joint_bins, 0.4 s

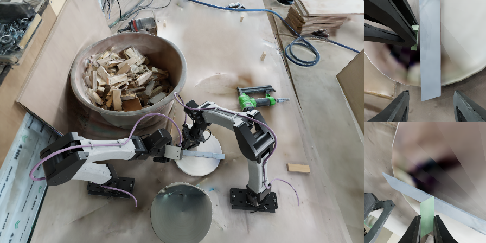R joints 43 117 78 -56 -33 31, 195 -1 53, -42 36 -83, 9 -90 -43, 12. L joints -55 75 29 -10 1 41, 169 67 52, 31 -46 -84, -94 1 -35, 42. Camera -159 4 937, 49 2 -87, 9 -100 2

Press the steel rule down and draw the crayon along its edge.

128 128 128 128 129 128 0 128 128 128 127 128 128 121
